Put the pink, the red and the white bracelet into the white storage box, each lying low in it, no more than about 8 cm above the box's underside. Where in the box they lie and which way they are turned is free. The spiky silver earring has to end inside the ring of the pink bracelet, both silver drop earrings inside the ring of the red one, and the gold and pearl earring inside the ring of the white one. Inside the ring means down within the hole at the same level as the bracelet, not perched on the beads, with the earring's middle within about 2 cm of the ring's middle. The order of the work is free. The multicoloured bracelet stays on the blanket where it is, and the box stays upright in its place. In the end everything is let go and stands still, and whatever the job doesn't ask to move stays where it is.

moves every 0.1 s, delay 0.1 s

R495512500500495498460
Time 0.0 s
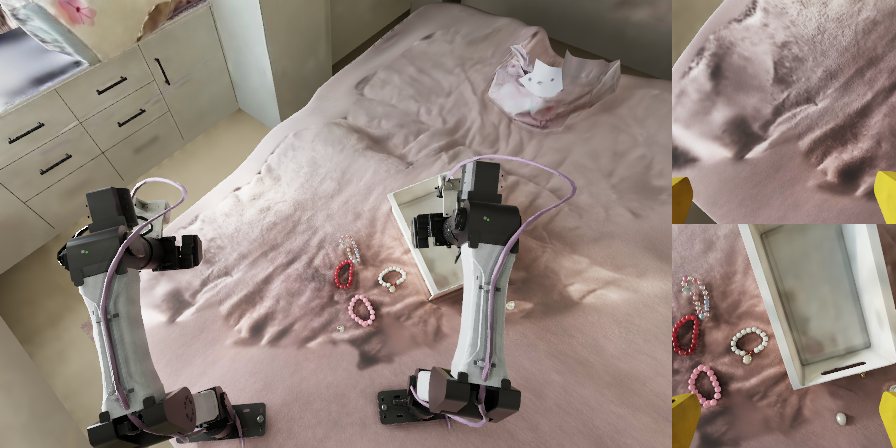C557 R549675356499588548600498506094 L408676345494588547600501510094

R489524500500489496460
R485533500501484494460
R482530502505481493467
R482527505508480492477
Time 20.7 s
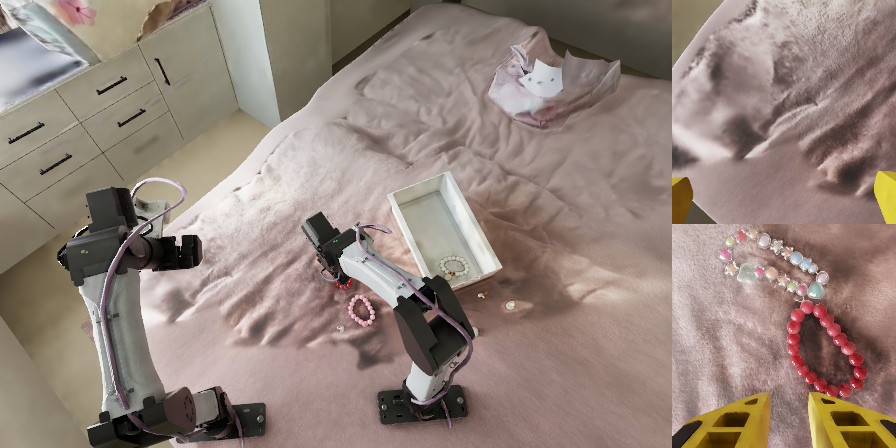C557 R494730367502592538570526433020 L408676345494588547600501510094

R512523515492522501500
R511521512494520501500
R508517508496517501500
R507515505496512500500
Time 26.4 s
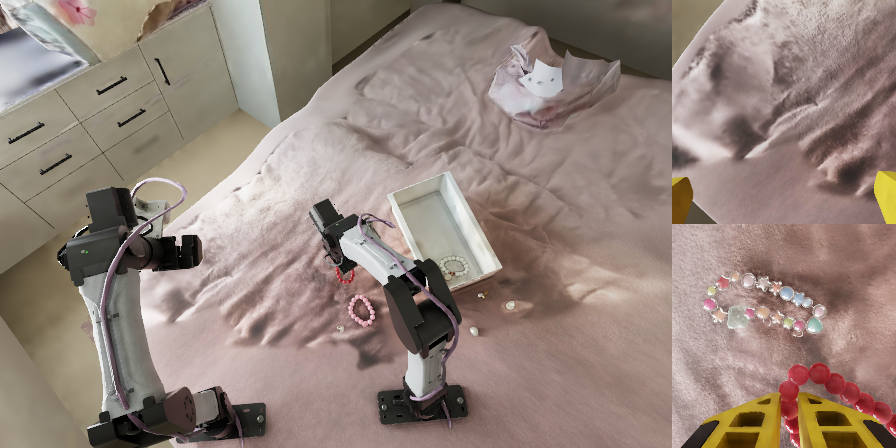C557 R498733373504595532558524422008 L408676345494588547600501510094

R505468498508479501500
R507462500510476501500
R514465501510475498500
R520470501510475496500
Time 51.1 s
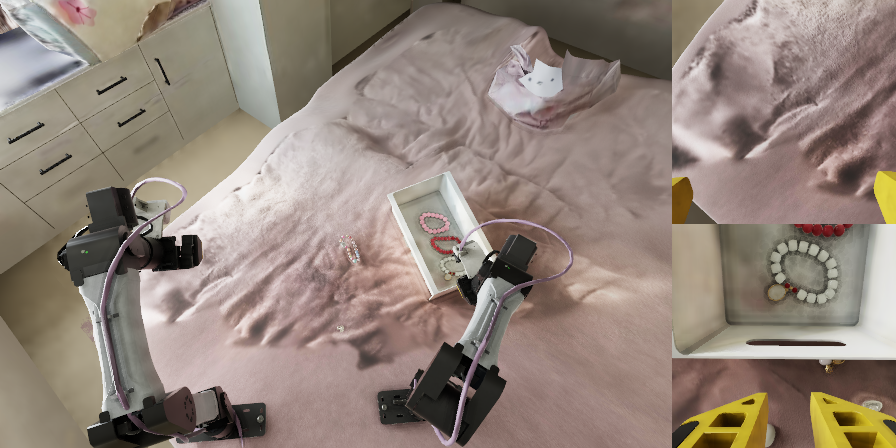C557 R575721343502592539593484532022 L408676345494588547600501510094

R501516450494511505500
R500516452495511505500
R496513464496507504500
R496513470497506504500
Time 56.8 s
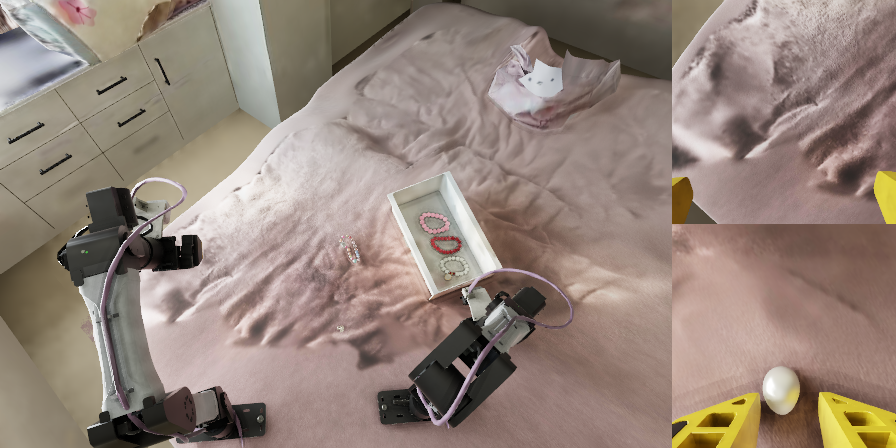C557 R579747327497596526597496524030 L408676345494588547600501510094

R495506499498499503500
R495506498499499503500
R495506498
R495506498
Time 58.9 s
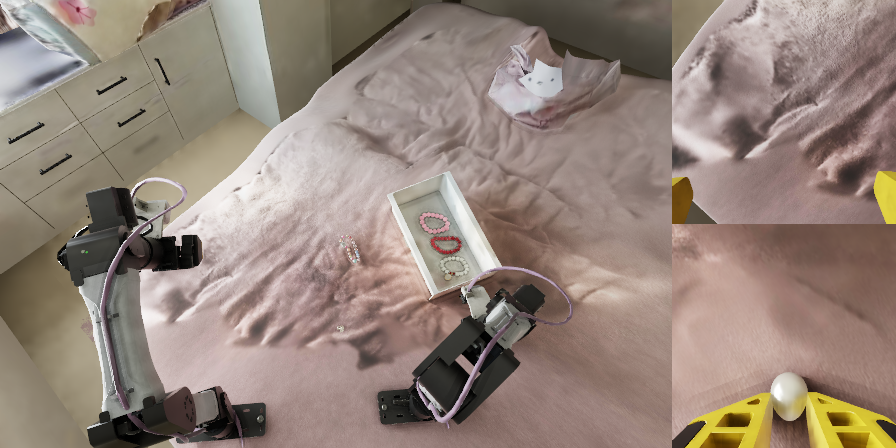C557 R578747328495597525597499525017 L408676345494588547600501510094

R498506497499500501495
R498506497499500501495
R498506497499500501507
R498506497
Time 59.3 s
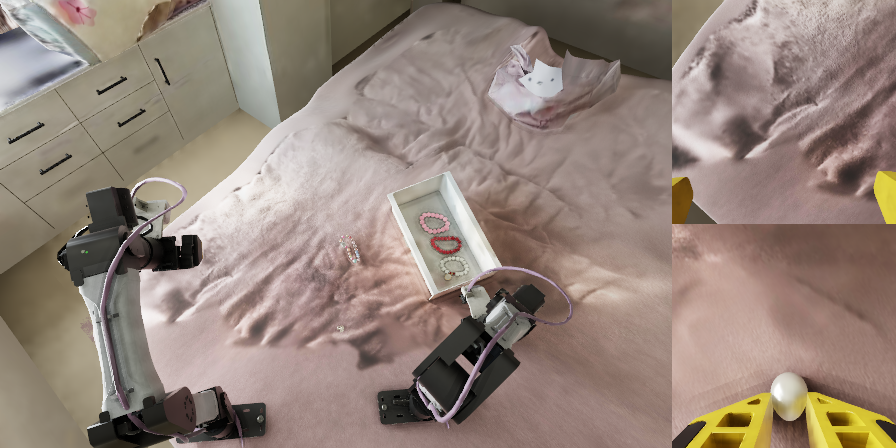C557 R578747328495597525597499525017 L408676345494588547600501510094

R498506497
R498506497
R498506497
R498506497
R498506497
R498506497
R498506497
R498506497
R498506497
R498506497
R498506497
R499495496503501495500
R500484495508501489500
R500472495512501483500
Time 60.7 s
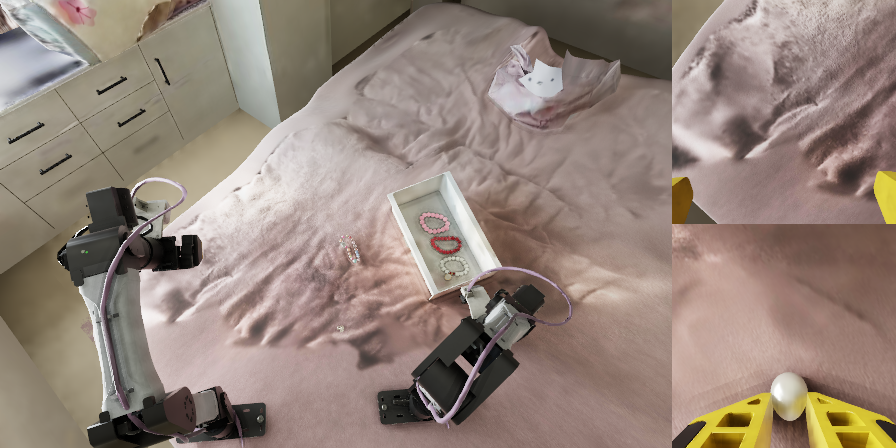C557 R578747327499596527597494524017 L408676345494588547600501510094

R502462498516501480500
R501458501517500480500
R500460502517500481500
R498461506514499485500
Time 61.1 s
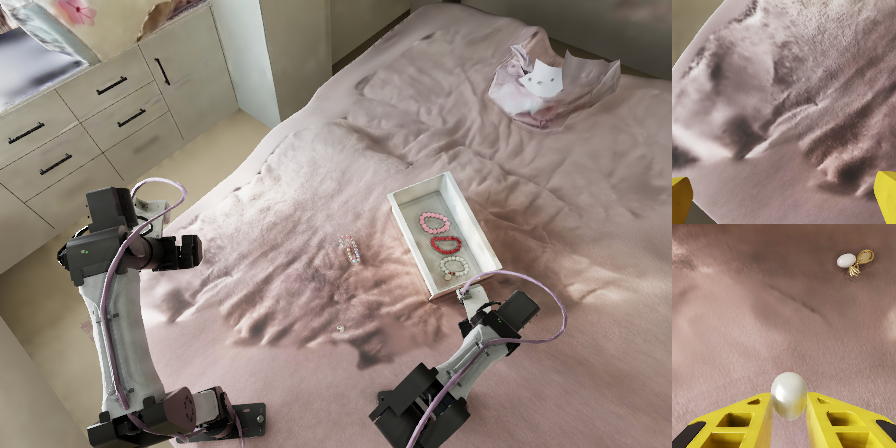C557 R579736327519589541593470521017 L408676345494588547600501510094

R496461509512498487500
R493464519508496493500
R492463527506494497500
R493466537503493501500
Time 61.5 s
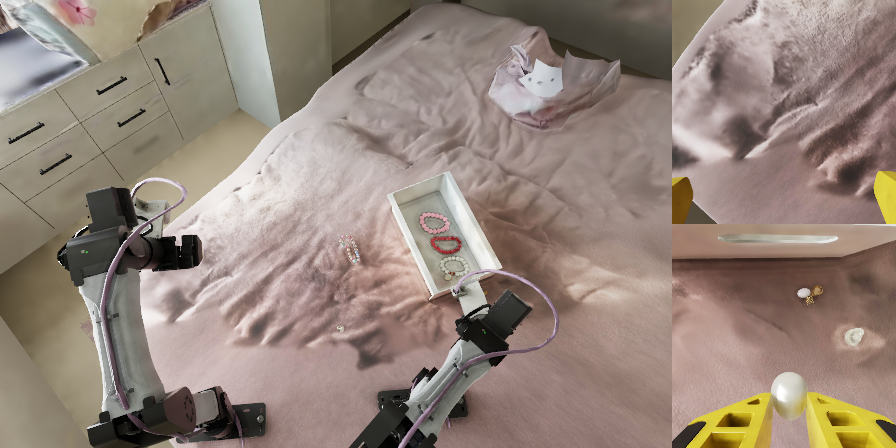C557 R578726330529581551587456521017 L408676345494588547600501510094

R493473540499493504500
R491483542496493506500
R491487541495494506500
R491489541495496505500
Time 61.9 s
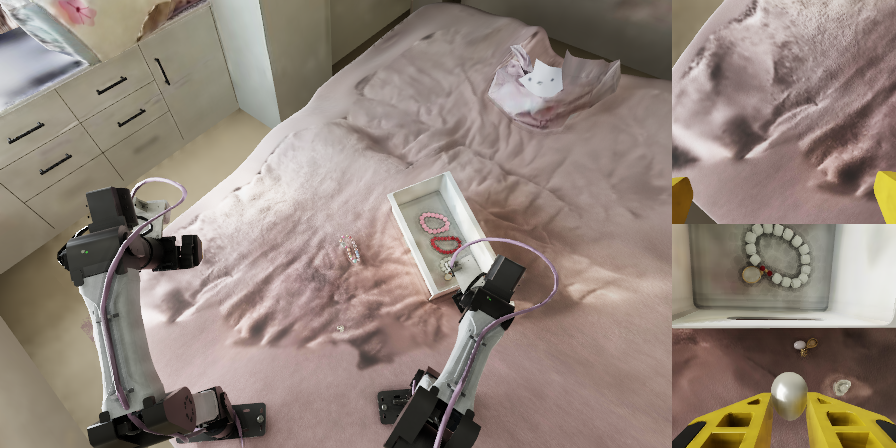C557 R575721344520585549586461533017 L408676345494588547600501510094

R491487542496497503500
R491488543497498502500
R491488542497499502500
R491490542498500502500
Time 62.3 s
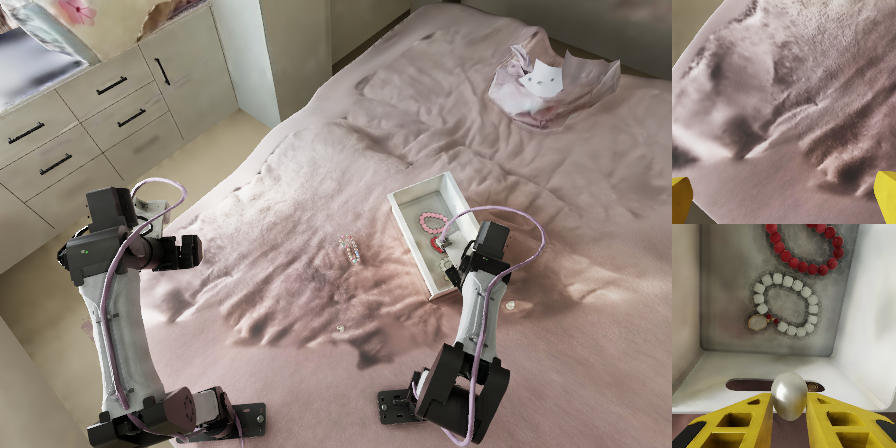C557 R571720359514590542584467542017 L408676345494588547600501510094

R492490542498501501500
R492495541498501502500
R493498540498502503500
R495498527500502503500
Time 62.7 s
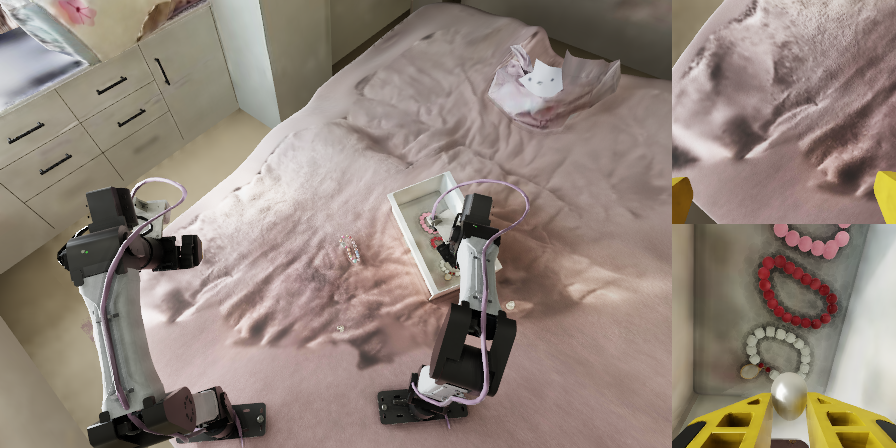C557 R568721373512592538584470545017 L408676345494588547600501510094

R496501521499502503500
R496502517499501503500
R496503521
R496503517499500503500
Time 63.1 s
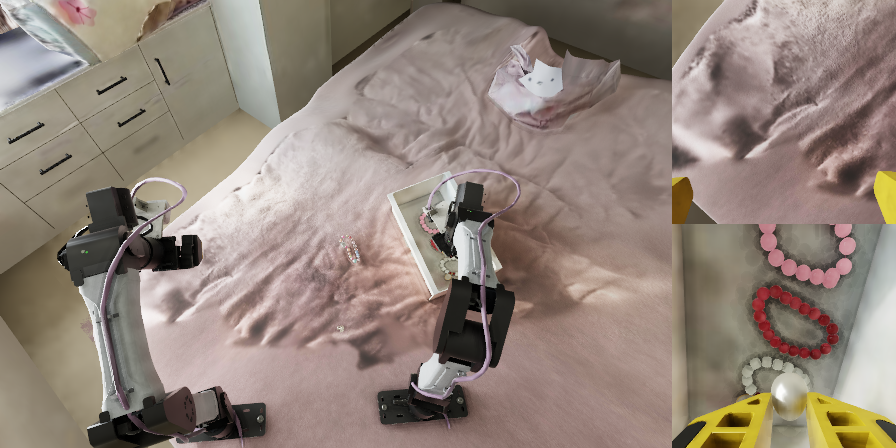C557 R567725379511593534585473546017 L408676345494588547600501510094

R497502513
R499499512501500502500
R498499509501500502500
R498499510501500502500
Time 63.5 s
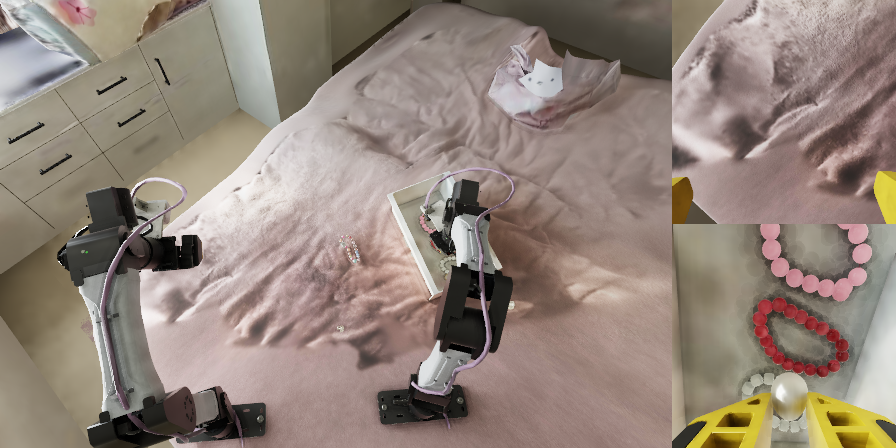C557 R567729381510595531585476546017 L408676345494588547600501510094

R498499510501499502500
R498499510501499502500
R498498510
R498495509
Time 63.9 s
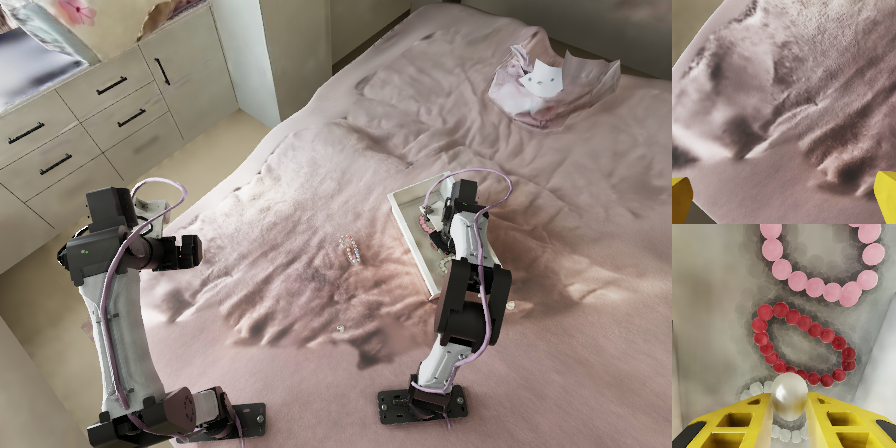C557 R567731382510595528585477547017 L408676345494588547600501510094

R498492508
R498490508503500501500
R498490508503500501500
R498491507503500502500
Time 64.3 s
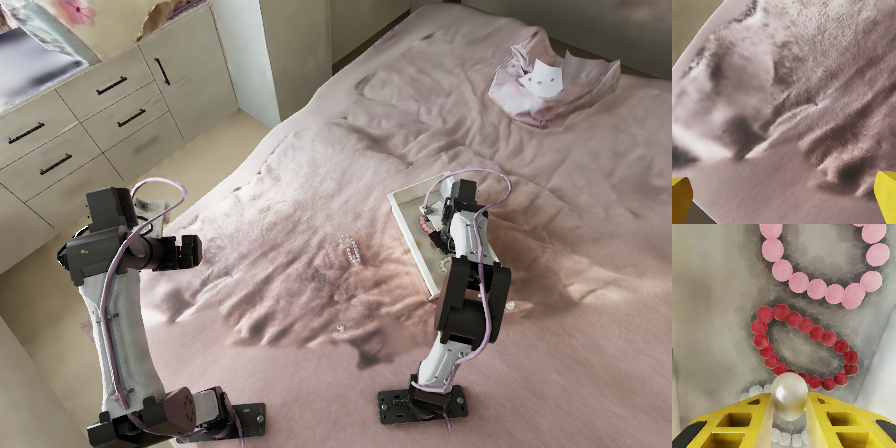C557 R567732382510595528585478547017 L408676345494588547600501510094

R497492506
R498494504
R498496502
R497498500
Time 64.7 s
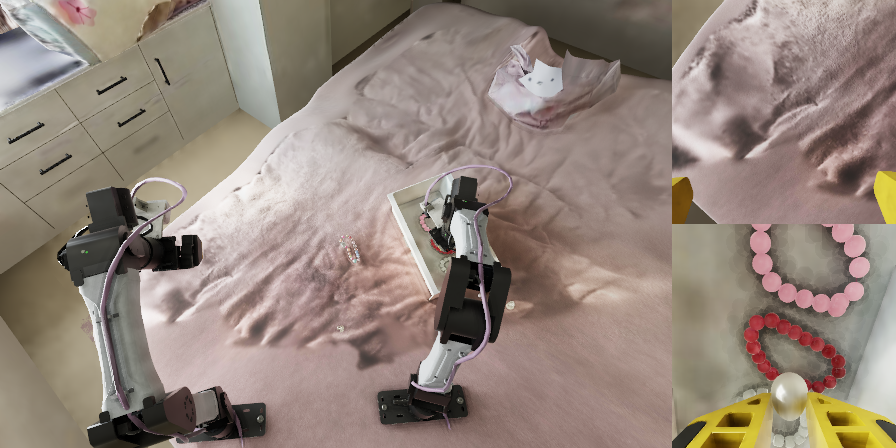C557 R567730384510595530585476546017 L408676345494588547600501510094

R497499500
hold
hold
hold
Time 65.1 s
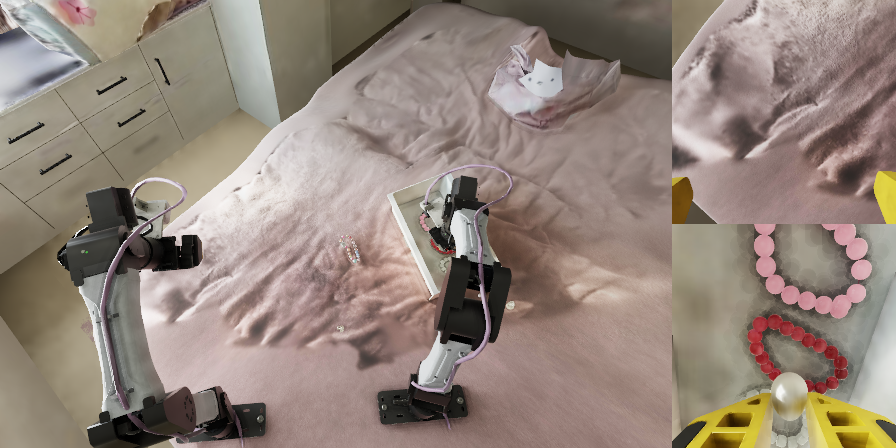C557 R566730384509595530586477546017 L408676345494588547600501510094

hold
hold
R501508503498499500500
R501515505497499500500
R501518506496499500500
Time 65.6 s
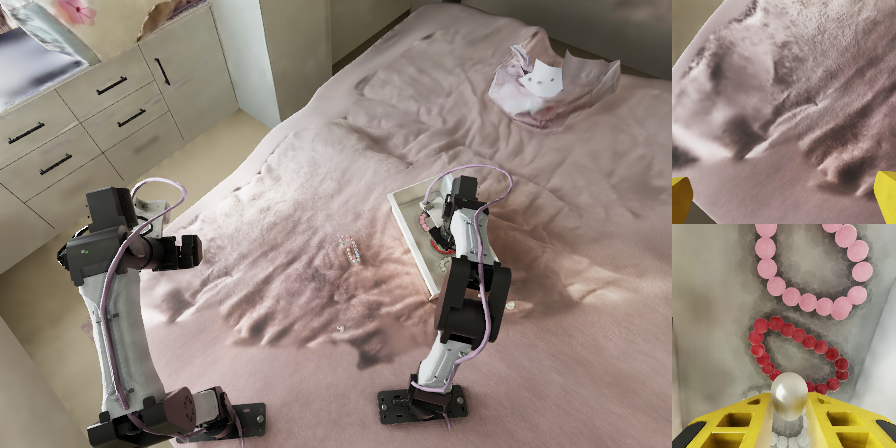C557 R566730384508595530586478546017 L408676345494588547600501510094

R501519504496499500500
R501514505497499500500
R501510505
R501509505498499500500
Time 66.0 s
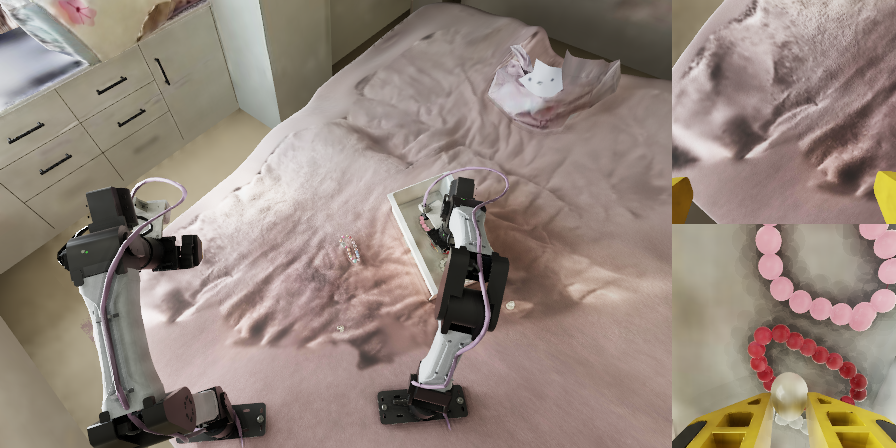C557 R566736385507597525586481548017 L408676345494588547600501510094

R501510504
R501510504498499500500
R501511502
R501509502498499500500
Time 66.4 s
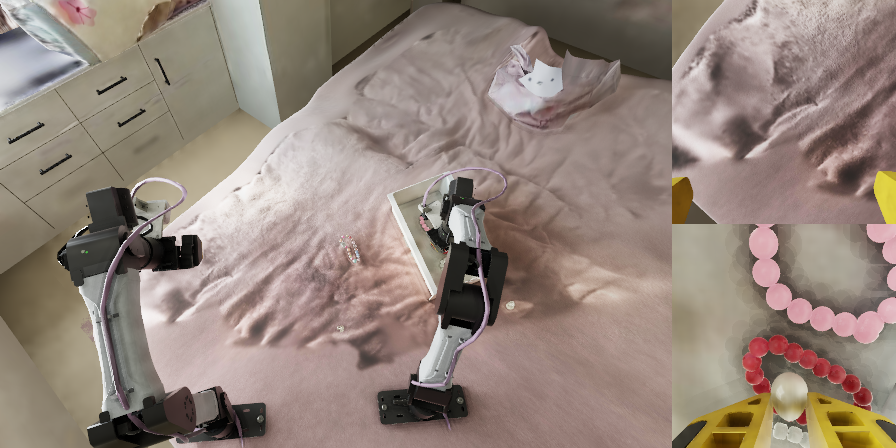C557 R567738386507597523586483548017 L408676345494588547600501510094

R501506502
R501503502
R500502501
R500502500
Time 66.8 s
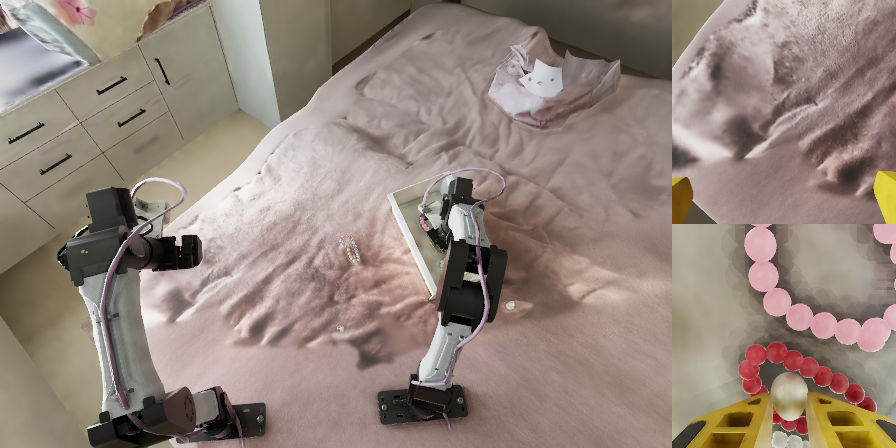C557 R567740387506597522586483548017 L408676345494588547600501510094

R500503499
R500503499
R500502500
hold
hold
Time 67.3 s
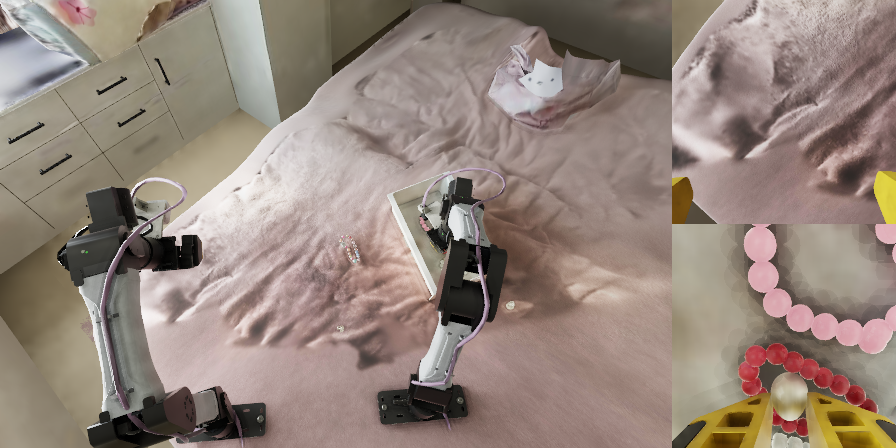C557 R567740387506597522586484548017 L408676345494588547600501510094

hold
hold
hold
R500500500500500499514
R500500500500500499507
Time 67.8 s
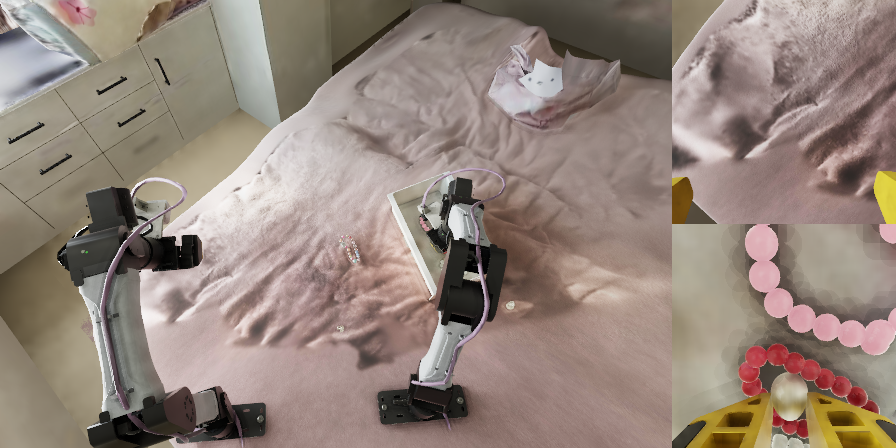C557 R567740387506597522586484549022 L408676345494588547600501510094

hold
hold
hold
hold
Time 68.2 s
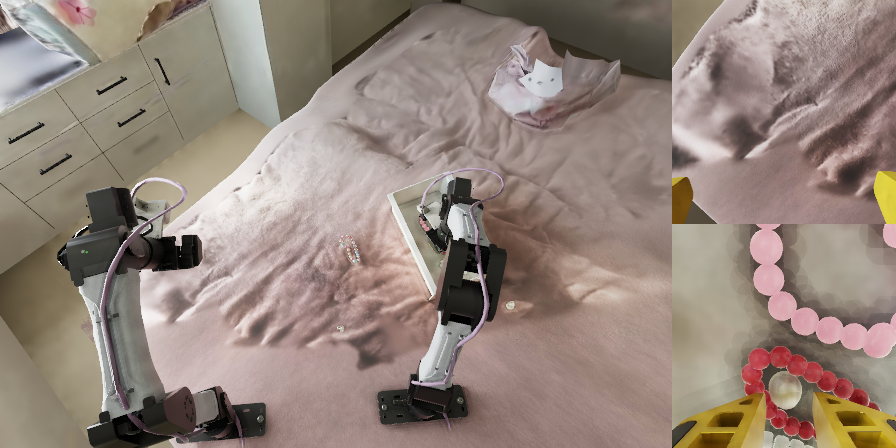C557 R566740387506597522586484549024 L408676345494588547600501510094

hold
R500489497503501499500
R499478495506501499500
R499466491508505500500
R500455488511510500500
R503453484511516502500
R506458477509519503500
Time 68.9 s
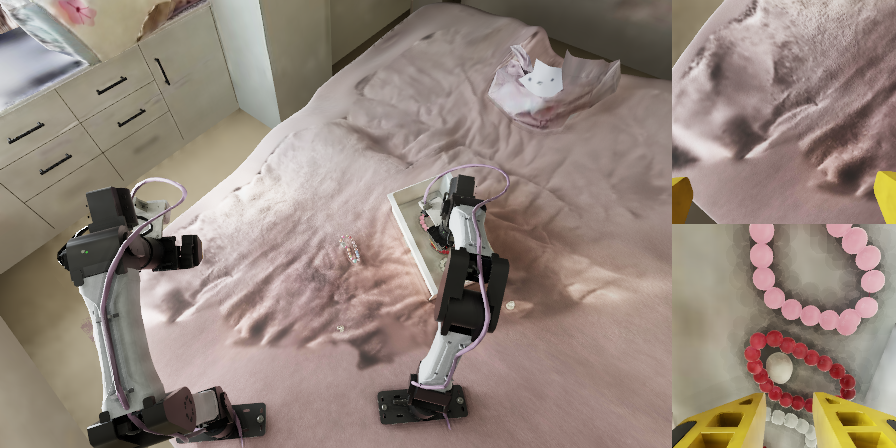C557 R566729386508595531588478543024 L408676345494588547600501510094

R511468469507522505500
R516475463505525506500
R520481459504527507500
R521485459504528507500
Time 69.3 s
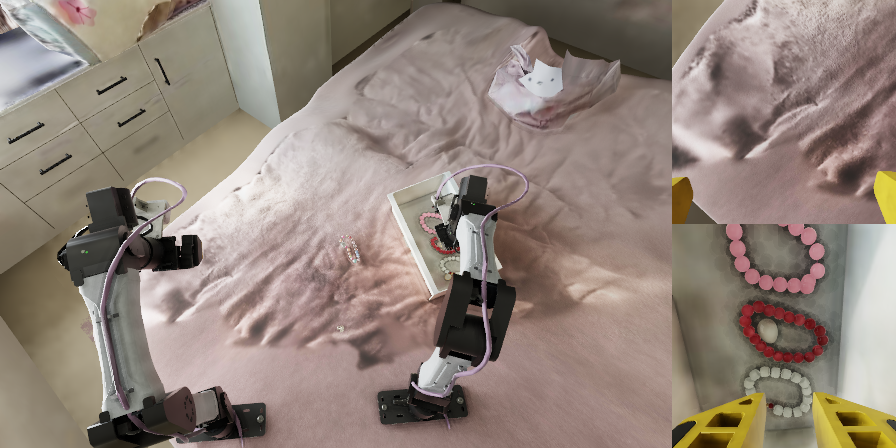C557 R569721379511593535594479526024 L408676345494588547600501510094

R521490459503528507500
R521494460502528508500
R520497462501528508500
R519500462501528508500
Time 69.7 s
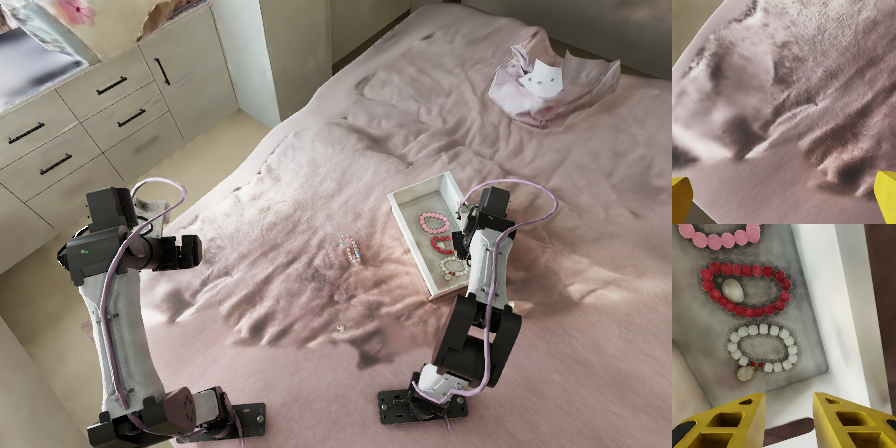C557 R577717368515593534599484499024 L408676345494588547600501510094

R518501462501527507500
R518500462501527507500
R518500464501527507500
R517501465501528507500
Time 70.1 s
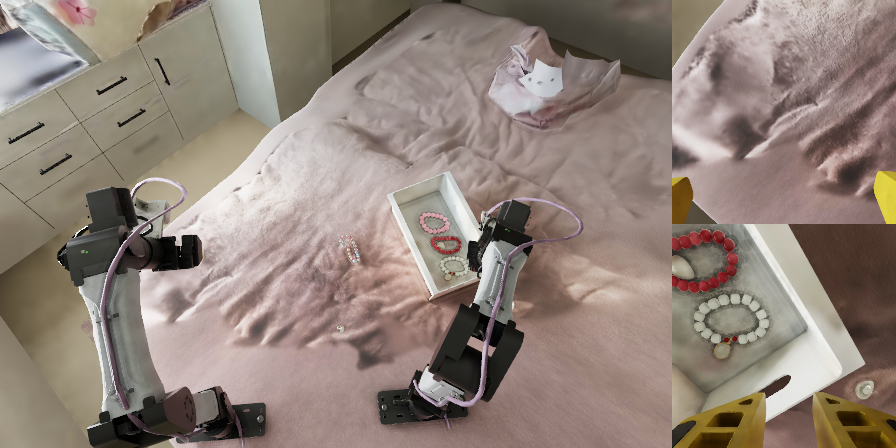C557 R584718358518594530596490474024 L408676345494588547600501510094

R516504465501528507500
R516506465500528507500
R516508466500527508500
R515510468500527507500
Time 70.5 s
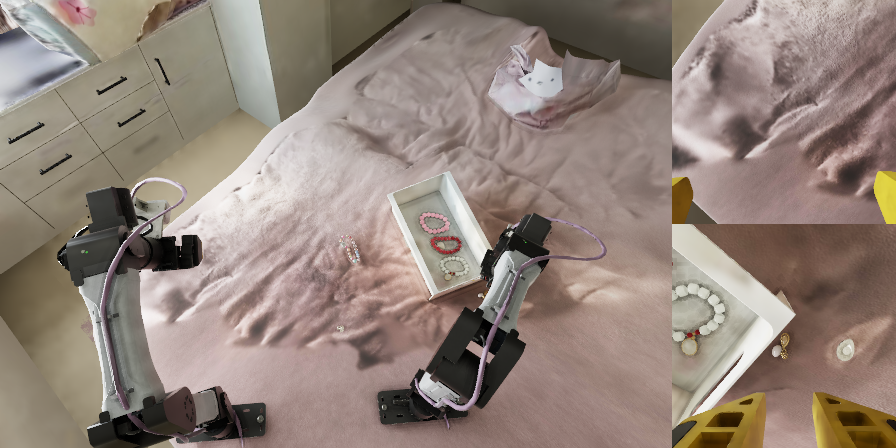C557 R591719349520595524586495450024 L408676345494588547600501510094

R508508477500519506500
R505513481499517506500
R505515484498516507500
R506518484497516508500
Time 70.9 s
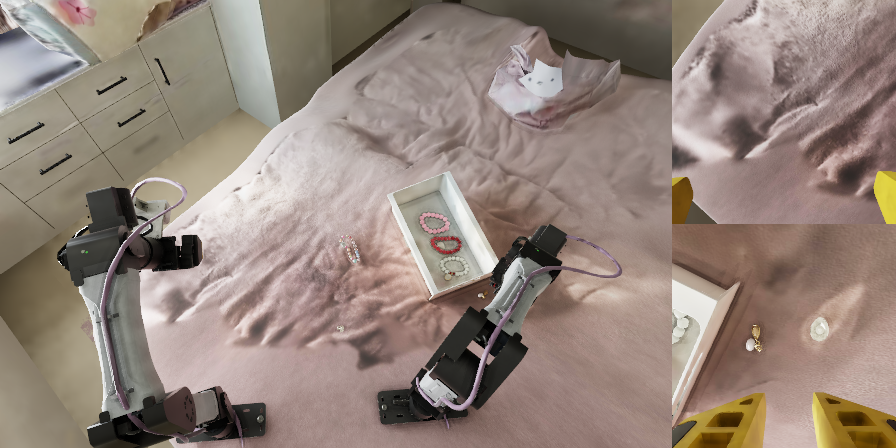C557 R595721343519596520575499434024 L408676345494588547600501510094

R505517486497513507500
R502515490498510506500
R500512492498507505500
R500513493498506505500
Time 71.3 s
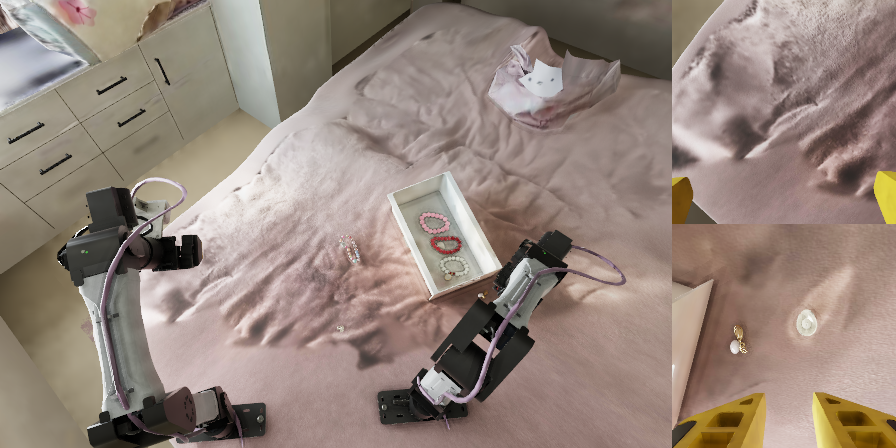C557 R597726341516597515568500427024 L408676345494588547600501510094

R500514493497505505500
R501513494497505505500
R501512494498505504500
R501509494498505503500
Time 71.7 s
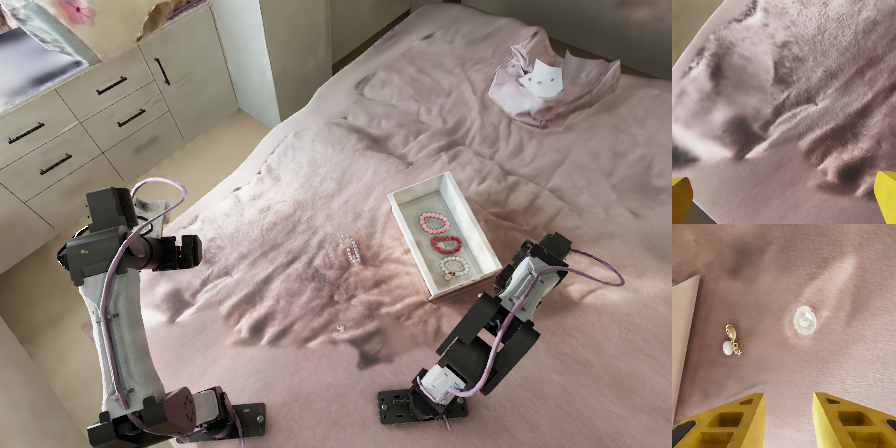C557 R598729340513598512567500425024 L408676345494588547600501510094

R501505495499504502500
R501503496500503502500
R500502496500503502500
R500502496500503501500
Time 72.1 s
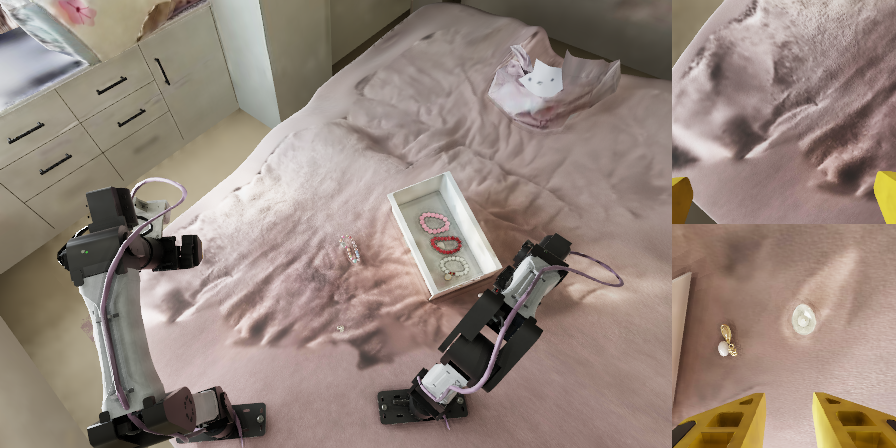C557 R598730340512599511566500425024 L408676345494588547600501510094

R500501496500503501500
R500501496
R500501497
R499501498
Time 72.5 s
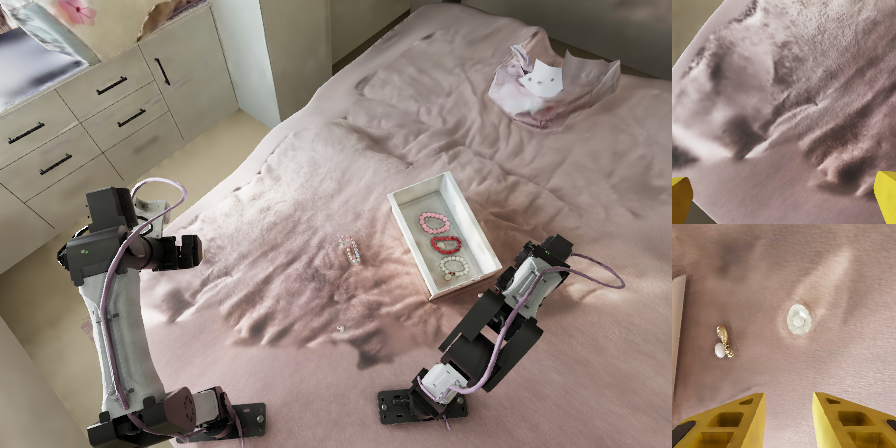C557 R598730339512599510564500423024 L408676345494588547600501510094

R498501499
R498501499
R498501499
R498501499
R498501499
hold
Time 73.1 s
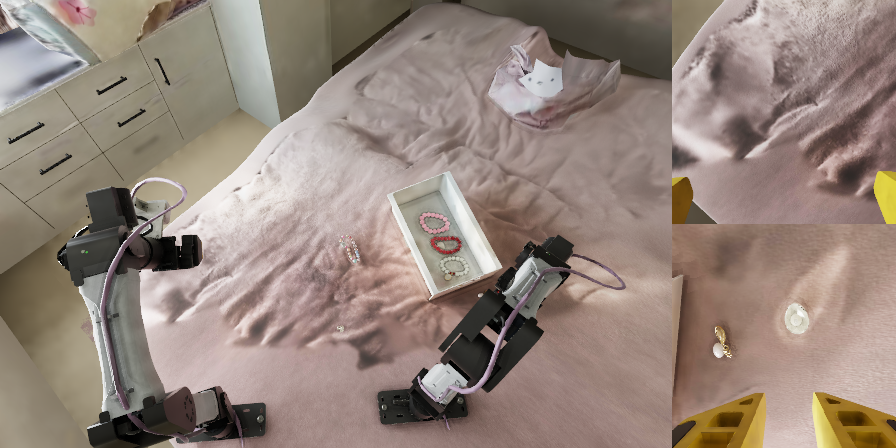C557 R598731339512599510563500423024 L408676345494588547600501510094

hold
hold
hold
R508508505499496501507
R516517509497493503507
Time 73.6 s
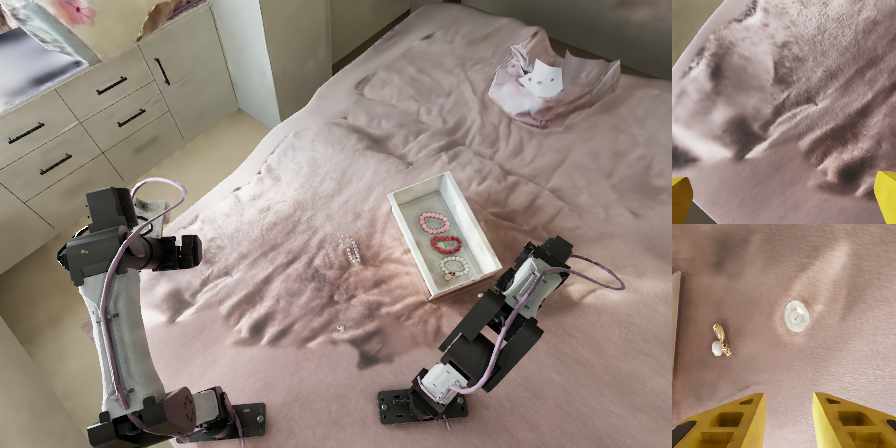C557 R598731339511599510563500423027 L408676345494588547600501510094

R521524512495490504500
R523522514496489503500
R521515513499489501500
R516511511500491500500
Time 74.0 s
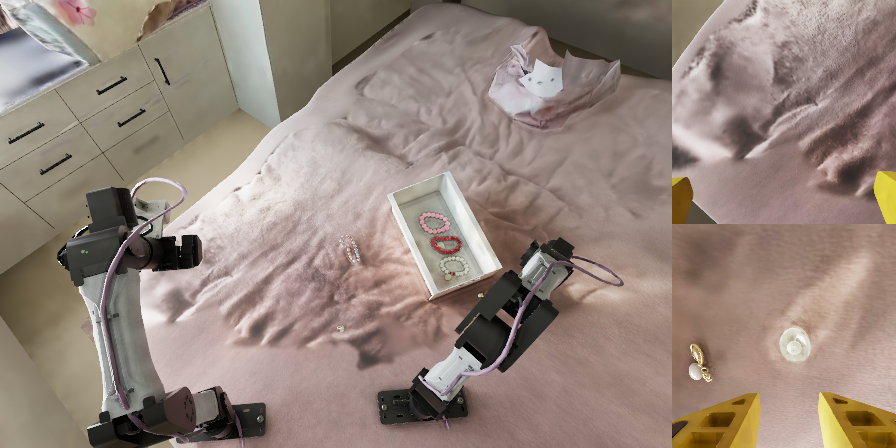C557 R602740341503600502569499428031 L408676345494588547600501510094

R512509508500493500500
R509509507499494501500
R509508507499495501500
R508504507500496500500
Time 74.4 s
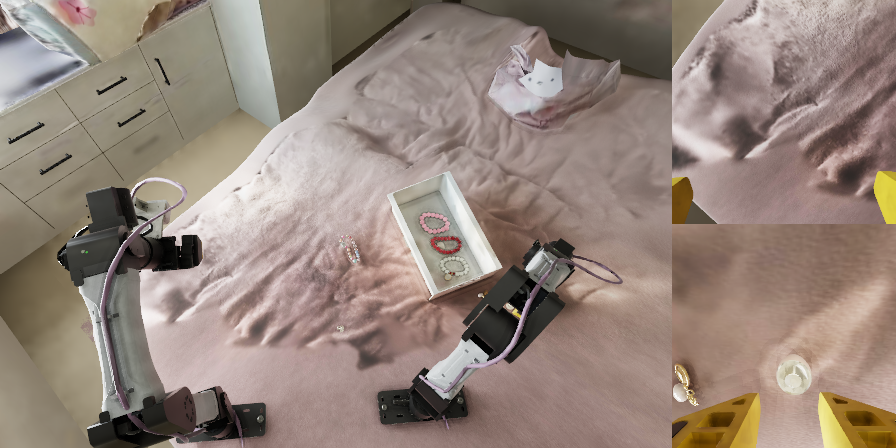C557 R603744341501600500572499431031 L408676345494588547600501510094

R507504506500497500500
R507504505
R507506505500498501500
R506506505
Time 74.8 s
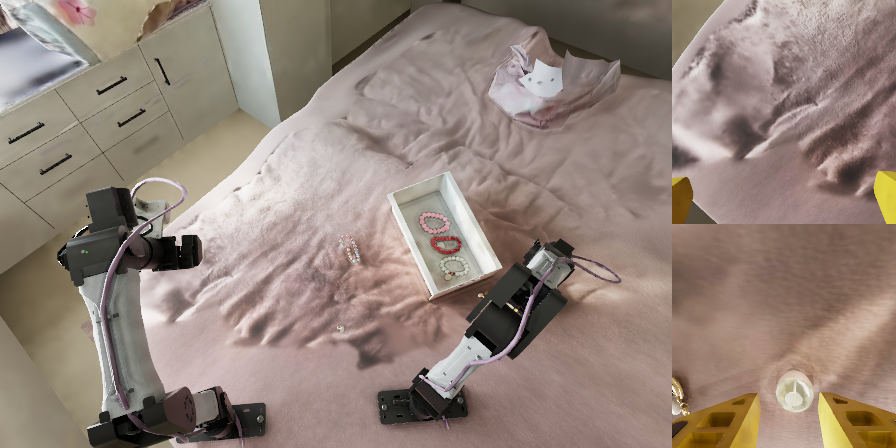C557 R604746342500600499573499432031 L408676345494588547600501510094

R507504505
R506501505
R506501505
R506501505
R506501505
R506501505
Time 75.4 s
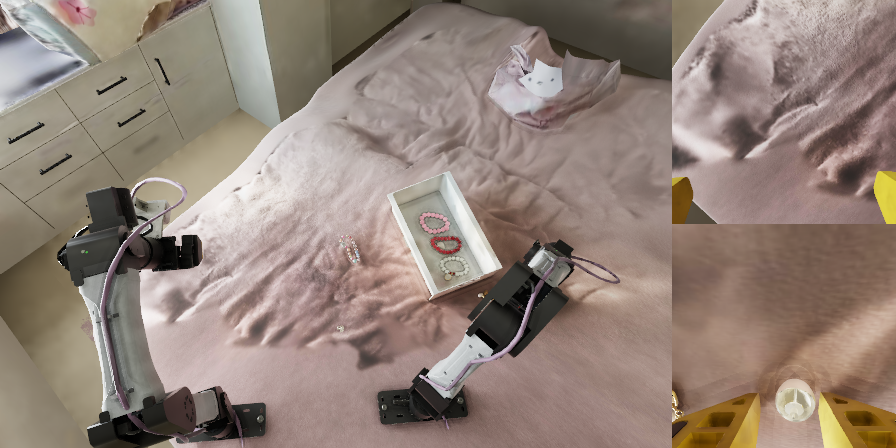C557 R604747342499600499573500432031 L408676345494588547600501510094

R505501504
R504501503
R502501502
R502501501
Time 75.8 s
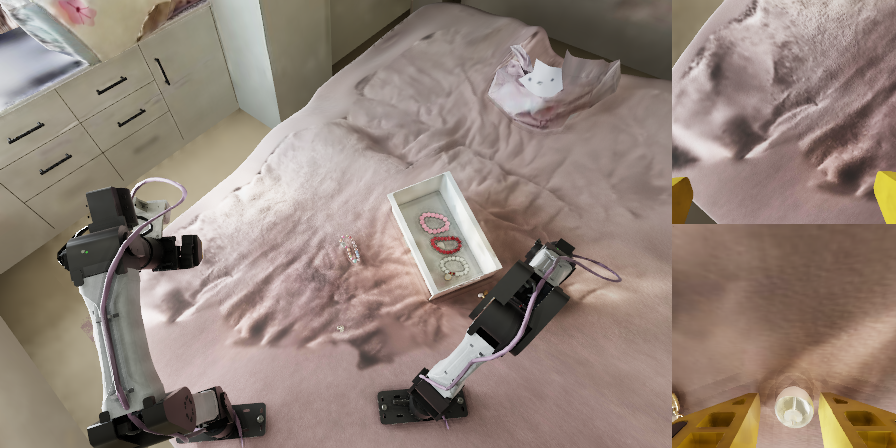C557 R605747343499600499574500433031 L408676345494588547600501510094

hold
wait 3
R501501500499500500495
R501501500499500500495
R500501500499500500494
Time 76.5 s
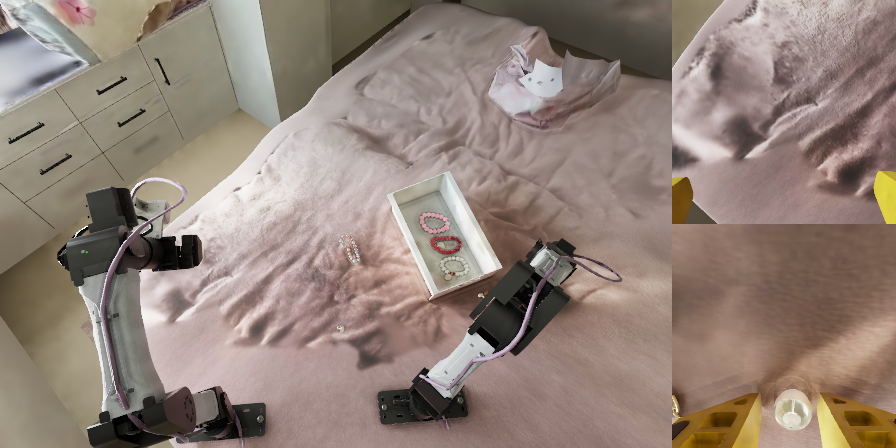C557 R605747343499600499574500433026 L408676345494588547600501510094

R498501500500500500494
R498501500500500500494
R497501500500500500494
R497501499500500501494
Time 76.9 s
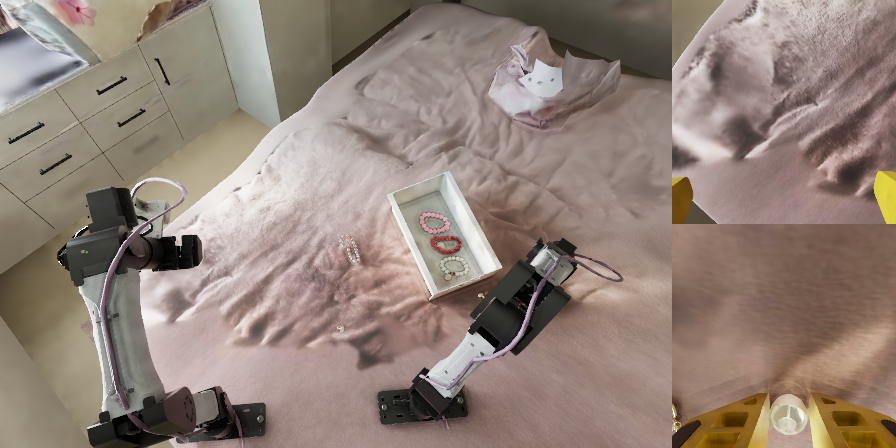C557 R606747343500600499574499433019 L408676345494588547600501510094

R496500499500500501494
R496501498500500501494
R496501498499500501495
R497501498499500501495
